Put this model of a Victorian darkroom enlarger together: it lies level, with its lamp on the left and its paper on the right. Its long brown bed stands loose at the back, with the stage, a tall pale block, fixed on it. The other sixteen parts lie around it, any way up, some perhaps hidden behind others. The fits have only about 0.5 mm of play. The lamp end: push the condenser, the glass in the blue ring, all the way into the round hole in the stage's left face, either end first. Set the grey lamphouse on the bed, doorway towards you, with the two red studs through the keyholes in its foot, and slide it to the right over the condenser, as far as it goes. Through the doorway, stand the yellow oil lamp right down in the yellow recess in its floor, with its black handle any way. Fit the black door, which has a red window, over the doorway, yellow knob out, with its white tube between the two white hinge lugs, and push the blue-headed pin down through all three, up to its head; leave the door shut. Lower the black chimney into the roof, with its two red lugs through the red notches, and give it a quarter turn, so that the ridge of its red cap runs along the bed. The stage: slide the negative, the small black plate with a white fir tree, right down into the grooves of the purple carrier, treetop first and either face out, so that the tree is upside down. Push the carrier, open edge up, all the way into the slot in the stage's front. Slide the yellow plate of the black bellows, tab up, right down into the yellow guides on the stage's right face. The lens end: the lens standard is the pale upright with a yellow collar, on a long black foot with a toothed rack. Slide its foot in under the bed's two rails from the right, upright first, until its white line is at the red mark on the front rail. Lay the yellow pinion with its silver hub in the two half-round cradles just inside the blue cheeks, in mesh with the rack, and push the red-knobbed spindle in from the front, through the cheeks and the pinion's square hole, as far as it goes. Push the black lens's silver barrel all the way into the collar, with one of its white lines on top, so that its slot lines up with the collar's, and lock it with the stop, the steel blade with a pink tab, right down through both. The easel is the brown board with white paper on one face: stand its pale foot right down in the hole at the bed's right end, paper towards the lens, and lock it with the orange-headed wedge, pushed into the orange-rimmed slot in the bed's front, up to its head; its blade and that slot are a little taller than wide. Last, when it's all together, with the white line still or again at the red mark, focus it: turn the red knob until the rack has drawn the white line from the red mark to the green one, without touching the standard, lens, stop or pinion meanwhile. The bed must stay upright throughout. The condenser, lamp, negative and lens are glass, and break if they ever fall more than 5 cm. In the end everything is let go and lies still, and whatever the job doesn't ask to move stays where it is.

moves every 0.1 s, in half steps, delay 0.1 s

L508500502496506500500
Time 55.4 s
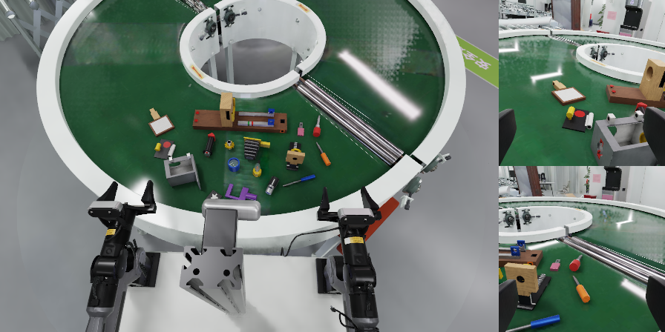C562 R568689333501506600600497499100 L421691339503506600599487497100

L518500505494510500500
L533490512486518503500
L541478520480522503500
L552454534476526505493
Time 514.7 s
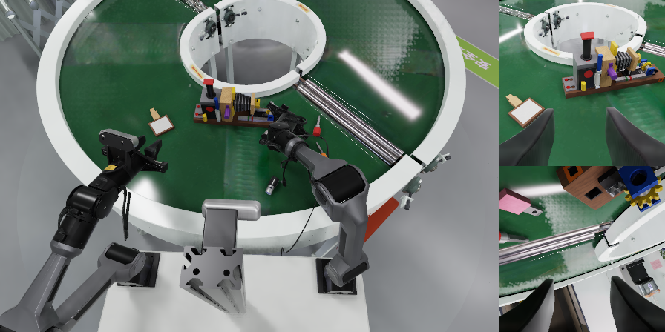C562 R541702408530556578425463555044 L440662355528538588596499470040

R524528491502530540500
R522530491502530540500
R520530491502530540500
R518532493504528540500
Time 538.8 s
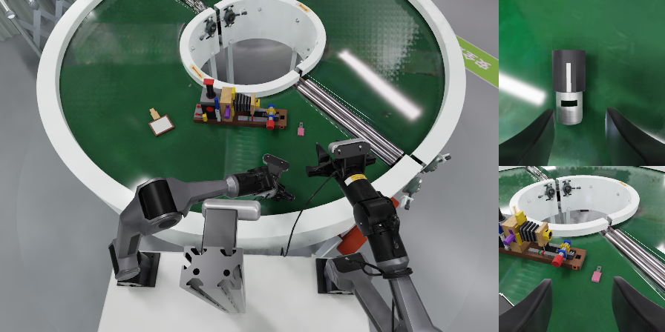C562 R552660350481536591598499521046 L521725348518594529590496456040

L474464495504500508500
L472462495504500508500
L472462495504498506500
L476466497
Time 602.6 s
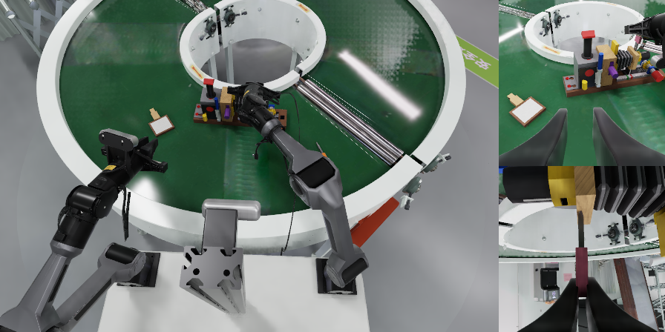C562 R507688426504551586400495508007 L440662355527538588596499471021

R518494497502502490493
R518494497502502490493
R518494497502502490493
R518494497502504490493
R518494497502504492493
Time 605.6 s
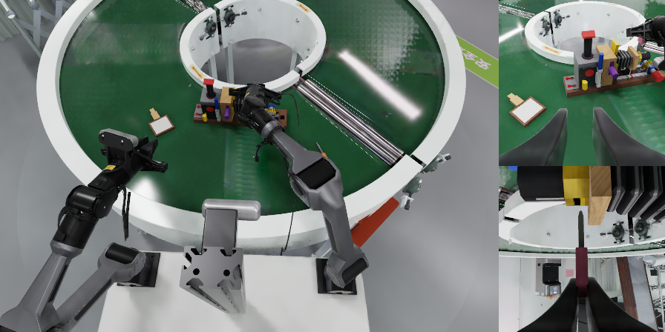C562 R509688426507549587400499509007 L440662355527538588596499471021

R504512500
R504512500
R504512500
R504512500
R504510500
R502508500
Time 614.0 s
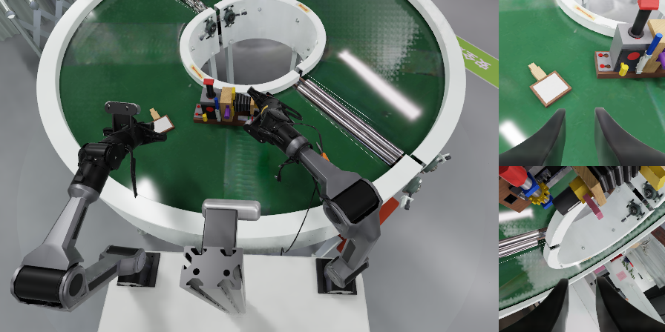C562 R520678402503555583425447538022 L430674377511561578599495489024

R515492479496520548500 L480514539486488495500
R515494479496520550500 L480514537488486495500
R513494479496520550500 L480512537488486495500
R511496479496520550500 L482512537488486495500
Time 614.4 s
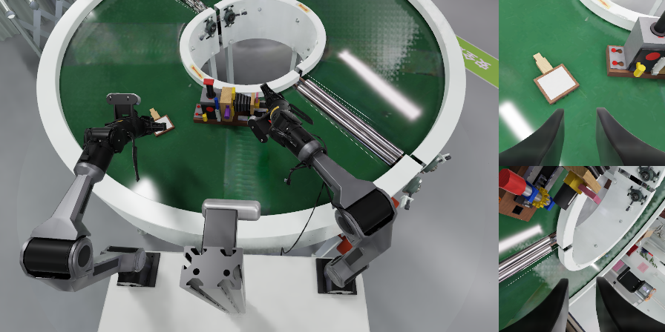C562 R525674397500557582445431547022 L427680384508568573600492497026

R509496480496520550500 L480512535488488497500
R509496480498520550500 L482514535488488497505
R509496480498520552500 L484512533490488498505
R507496480498520552500 L486512533490488498500
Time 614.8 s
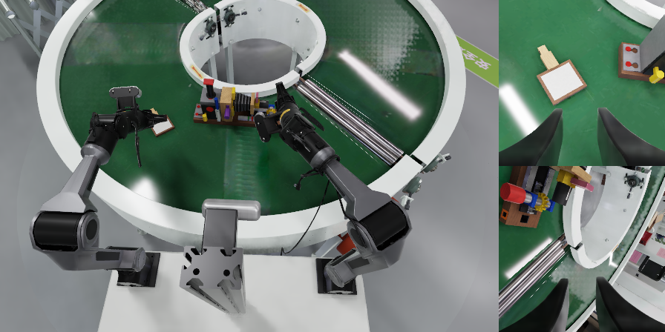C562 R529671392498557582469421553022 L425686392505575566599489504029

R507498482496520552500 L485510531490486498500
R505498482496520552500 L487510531490486498500
R505500482496518552500 L487508531490486498500
R503500482498518552500 L489508529492486500505
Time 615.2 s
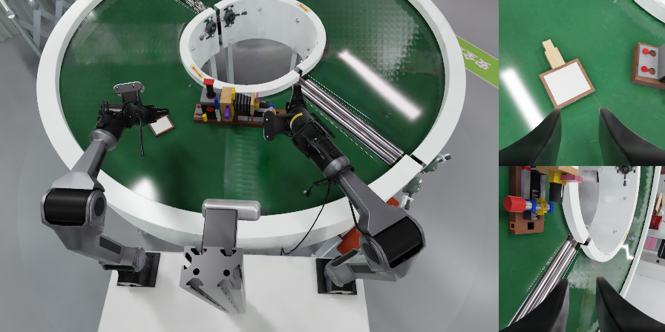C562 R534668386495556583495417556022 L423693399502580560599489512030

R503500482499518554500 L491506528492486500505
R501500484499520554500 L495504528492486500500
R501500484499520554500 L497504526494486502500
R501500484499518554500 L497502526494484502500
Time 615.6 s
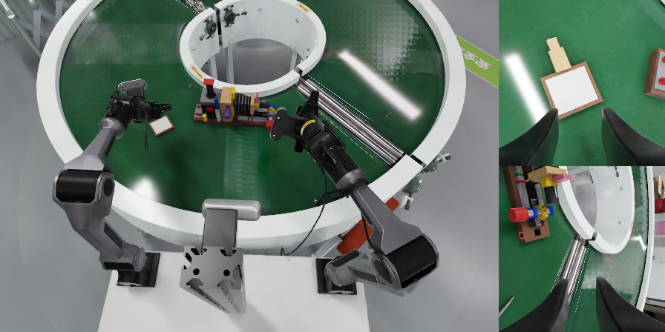C562 R538665380492555583522419555022 L422701406498584554597489521034

R499500484499518554500 L497500526494484504500
R499500486499518554500 L497496526496482504505
R499500486499518556500 L497494524496482506505
R499502486499518556500 L495492520498480506500
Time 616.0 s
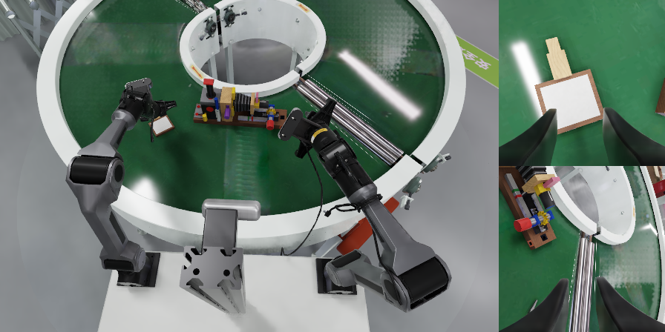C562 R542663373489553584546428551022 L422709413493587549595491529037

R497502488499518556500 L491488518500480508500
R497502488499518556500 L487484517500478508500
R499500488499518556500 L483480517502478508500
R499500488501518556500 L479476513502480510500
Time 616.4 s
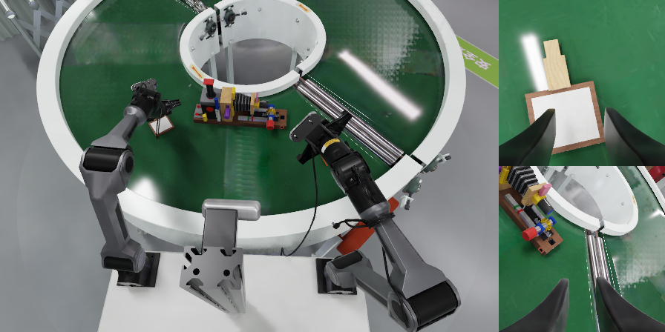C562 R546662366487550586568442544022 L422716418486588545592494539039

R499500488501518556500 L476474509502480510500
R499502488501518558500 L472470505504482510500
R499502488501518558500 L470466503504482510500
R500502490501516558500 L468460502504484510500
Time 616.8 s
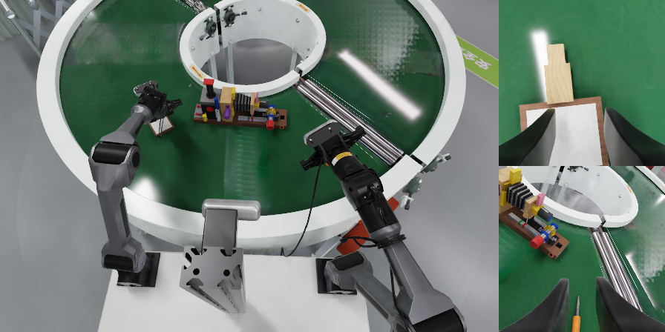C562 R549661359485546588585461535022 L421723421480588542588497548039

R498502492501516554500 L468454502504486510500
R492502504502512542500 L470448497504488508500
R492504510502510536500 L472444493506490508500
R493504512502508532500 L472442491506492508500
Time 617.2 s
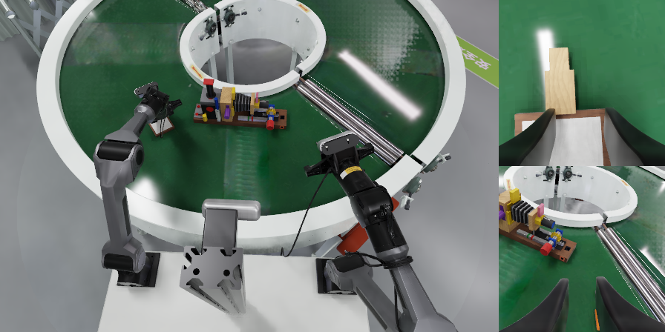C562 R552660352484542589594480527022 L419726423478589541585498552039

R491504514501506528500 L472440491506492510500
R489502519501504528500 L474440491506494510500
R489504521501504524500 L474442493506494508500
R489504521501504522500 L474442493506494508500
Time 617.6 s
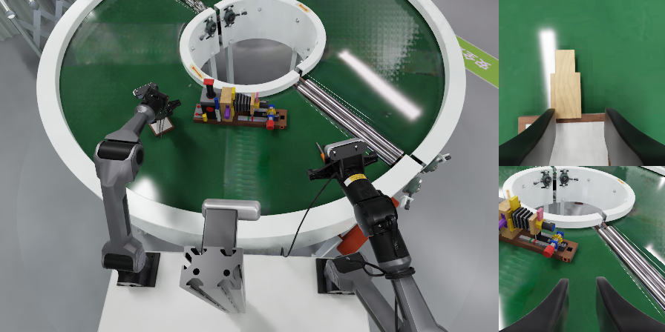C562 R553661349483540590597488523022 L418727423476588540584498554039

R491502520501504520500 L474444493506494508500
R491502522501502518500 L476440493506494508500
R487504529501502516500 L476440493506496508500
R486506533499500512500 L476440493506496508500
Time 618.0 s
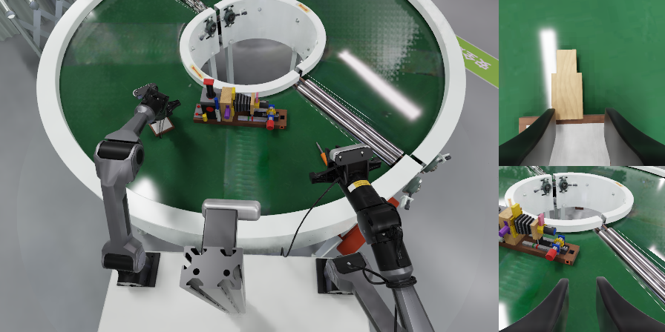C562 R554660346483537591597493521022 L418727423476588540584498554039

R486506535499500512500 L476440493506496508500
R486504535499500512500 L478440493504496508500
R486502535499500512500 L478440493504496508500
R488504533498500508500 L482444493504496508500
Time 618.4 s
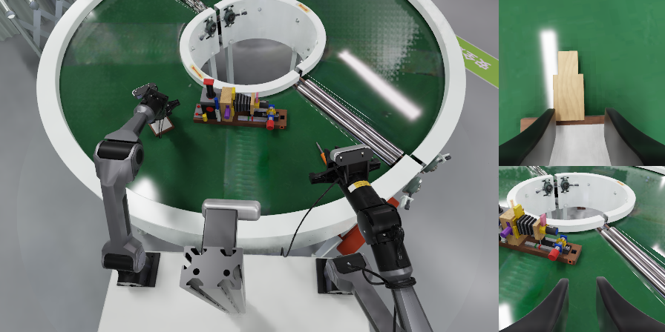C562 R553660347482537591598495521022 L417727423475588540584499555039

R491502526 L488452495506498506500
R495498516 L494468498
R496496508 L498486498
R498496504 L500502496
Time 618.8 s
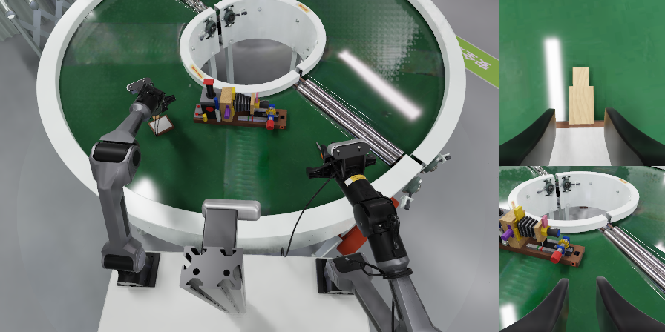C562 R552661350481537591598497522022 L414720423472586543583499556039

R500496502 L502504498
R500496500 L502504498
L502504498
L502504498
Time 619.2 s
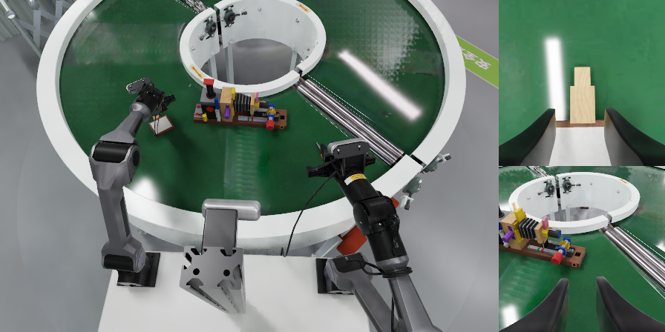C562 R552661350481537591598499521022 L414720423472586542583500556039

L502504498
hold
hold
hold
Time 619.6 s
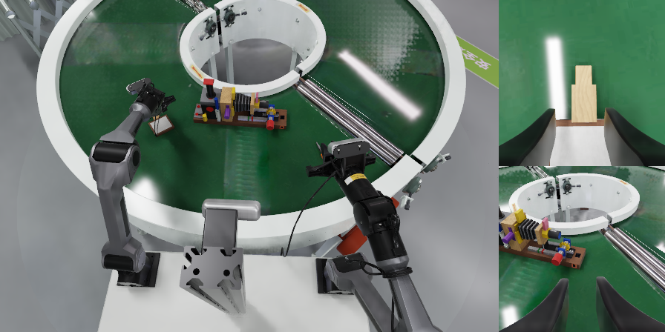C562 R552660351481537591598499521022 L414720423472586542583500556039

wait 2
L500510508
L499520514500498500500
L495530520
L493538526
L491534524
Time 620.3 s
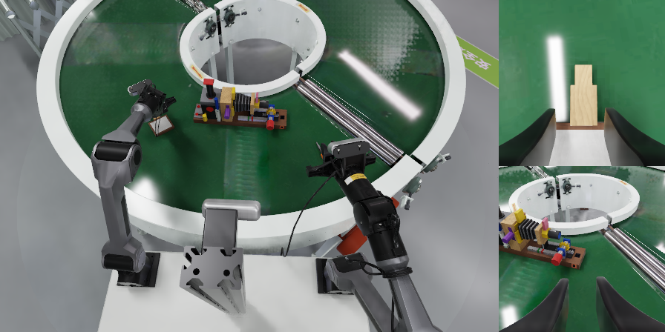C562 R552660351481537591598498521022 L414724424471587541583501556039

L489526523
L489514519
L491504514
L492498510
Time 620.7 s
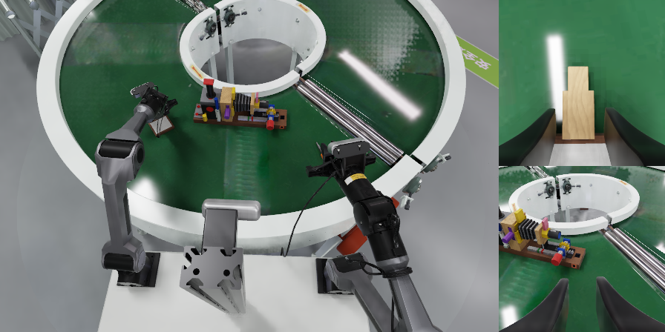C562 R552660351481537591598498521022 L414728425472587540583501556039

L494496510
L494496510
L494496508
L496498506504498500461
